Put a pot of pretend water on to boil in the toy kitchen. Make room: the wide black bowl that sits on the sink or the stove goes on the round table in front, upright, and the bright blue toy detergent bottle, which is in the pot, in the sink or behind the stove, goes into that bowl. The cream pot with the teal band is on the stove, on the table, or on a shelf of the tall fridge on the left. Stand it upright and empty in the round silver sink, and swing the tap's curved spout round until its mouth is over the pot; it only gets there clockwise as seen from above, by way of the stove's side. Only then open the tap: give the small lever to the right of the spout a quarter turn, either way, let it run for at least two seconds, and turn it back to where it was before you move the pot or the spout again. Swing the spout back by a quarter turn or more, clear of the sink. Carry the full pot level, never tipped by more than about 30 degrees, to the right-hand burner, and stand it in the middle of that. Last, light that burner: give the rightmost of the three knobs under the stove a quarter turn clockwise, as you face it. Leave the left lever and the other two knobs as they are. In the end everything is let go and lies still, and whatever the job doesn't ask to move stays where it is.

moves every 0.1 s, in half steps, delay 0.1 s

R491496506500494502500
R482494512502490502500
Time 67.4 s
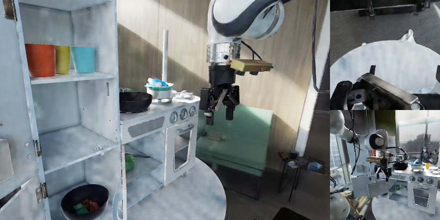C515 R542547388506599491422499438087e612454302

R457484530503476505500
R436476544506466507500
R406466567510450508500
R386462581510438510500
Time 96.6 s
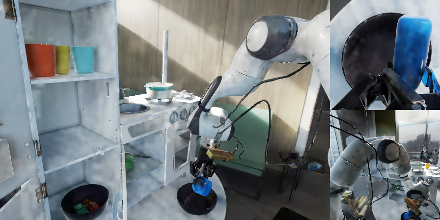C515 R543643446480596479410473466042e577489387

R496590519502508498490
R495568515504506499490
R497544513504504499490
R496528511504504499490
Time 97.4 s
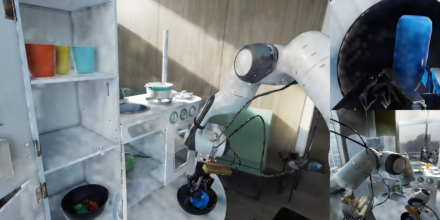C515 R542657448480596478409474467042e575502393

R500502500
hold
hold
R501502496
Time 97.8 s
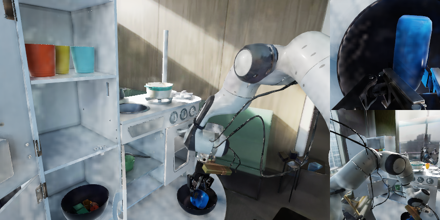C515 R542657449480596480409474468042e574502393

R501500496
R503500493
R503498495
R502496498
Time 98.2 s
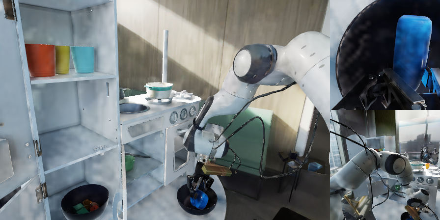C515 R542658448480596480408475469042e574502393

R502496498
R500494500
R500494500
R500494500500500502521
R500494500500500502521
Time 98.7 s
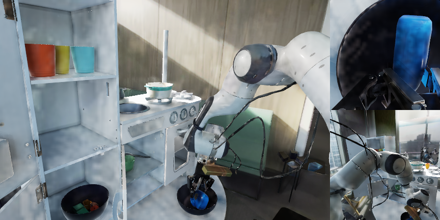C515 R542658448480596480408475469042e574502393

R500496498500498502521
R500496498500498500514
R500498498500498500505
hold
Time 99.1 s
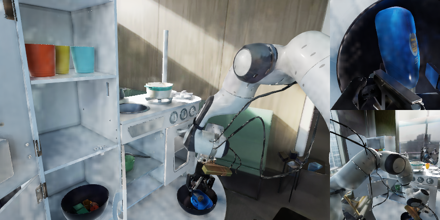C515 R542657448480596481408475469061e574502393

hold
hold
hold
hold
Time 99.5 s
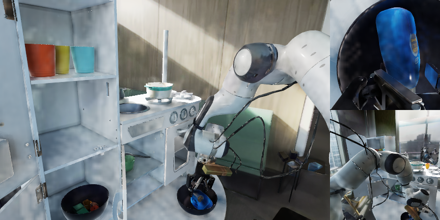C515 R542657448480596481408475469061e574501392

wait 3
R500494500
R502486502
R503470503
R505454503
R507426505
R509402504500502500500
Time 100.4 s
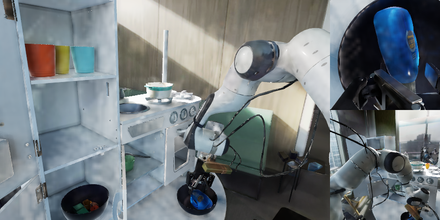C515 R542653450480596482409475468061e574497391

R507374505
R505354503499504496500
R500336502499506496500
R498326500501506494500
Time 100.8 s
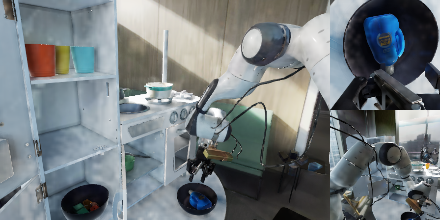C515 R541634453478596485409474468061e576486384

R496320499502506491500
R496320501504508491500
R499320504504508491500
R499324506506508491500
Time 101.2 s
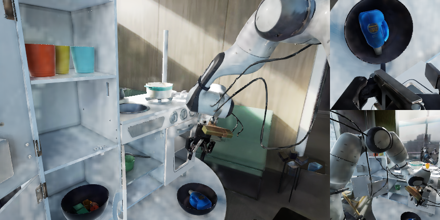C515 R538610456479597489408477469061e577473374

R502326512506510491500
R501328516508512490500
R501330524510512490500
R497330533512514489500
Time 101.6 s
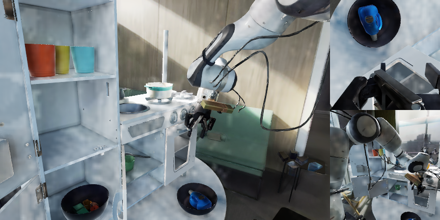C515 R536580459481598496406481472061e581463360

R493332544514516491496
R488334552516518490500
R480340559520520490494
R473344565522522487500
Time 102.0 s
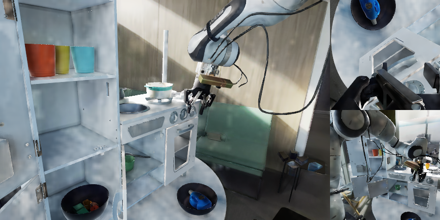C515 R533554465483598508404485477057e583458352

R455352569526524488500
R442358572528526488500
R429372570529526490500
R420382566529526490500
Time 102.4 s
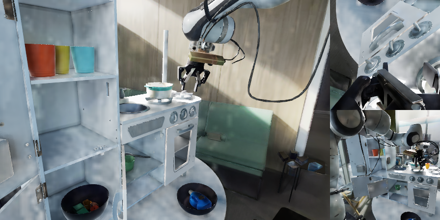C515 R524531474487596525402491485055e583457349

R423404561525524491500
R428422556523522491500
R445448550515518493500
R461466545510516492500
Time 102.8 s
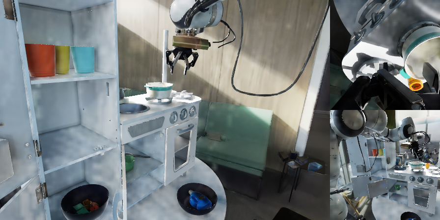C515 R512517478491592538401494492055e579458349

R481484537505512493500
R494494532503510493500
R501500526501508494500
R505502523501508494500
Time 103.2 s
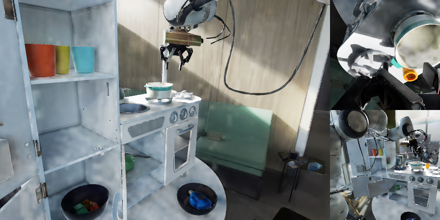C515 R509514480492591541400494494055e577459351

R507502521501506494500
R506502519501506494500
R504502518501506496500
R499500513
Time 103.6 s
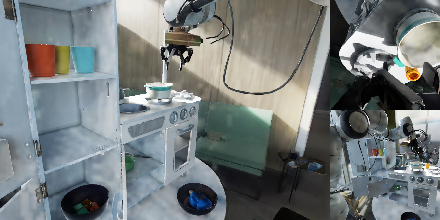C515 R510515482495591541400496496055e576460352

R497498507
hold
hold
hold
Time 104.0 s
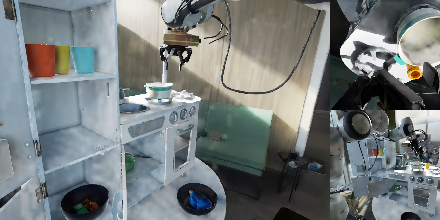C515 R510515483496591541400497498055e575461354

R503500497
R503502495
R501502496
R501502496
R501502496
R501502496
R501502496
R501502496
R501502496
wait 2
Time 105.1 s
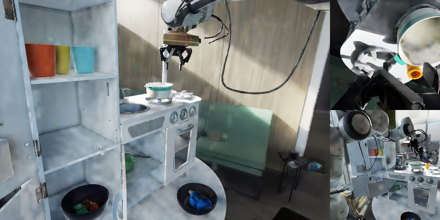C515 R510515483496591541400497498055e575461354

hold
hold
hold
hold
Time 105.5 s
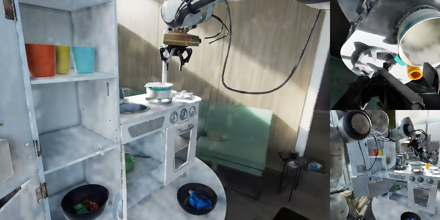C515 R510515483496591541400497498055e575460353

hold
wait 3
R497508505
R497516507
R494538511
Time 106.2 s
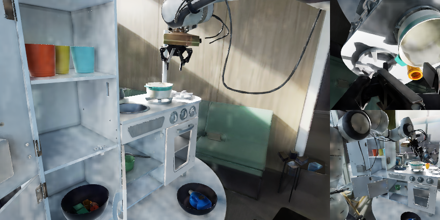C515 R510515482496591541400497498055e575460353

R494556518
R493572524
R492582530
R494578532
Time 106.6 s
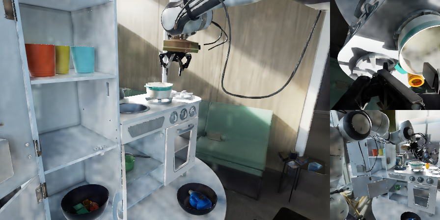C515 R509524483496591540400497497055e575461354

R497572533
R500558531
R502546530
R503532526
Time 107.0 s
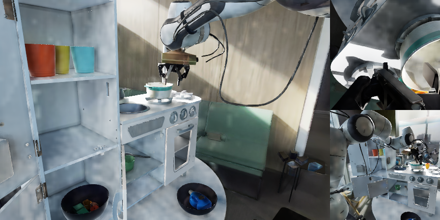C515 R509534485496591540400497497055e573463357

R503522524
R502514520502500500474
R502508518502500500474
R502506518502500502477
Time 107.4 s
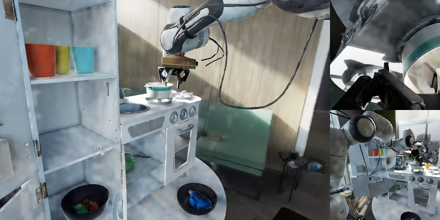C515 R509536486496591540400497497048e572464358

R502504518502502502487
R502504518
R501504516
R499504513
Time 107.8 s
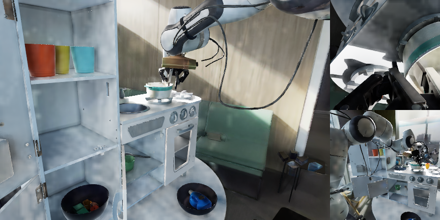C515 R510537487496591541400497497030e572464358

R498500509
R495498505
R495496503
R497496503
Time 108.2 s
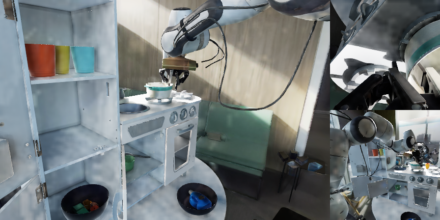C515 R510537488496591541400497498030e572464359

hold
R498500498498500498470
R500502498498500498470
R501502496498500498472
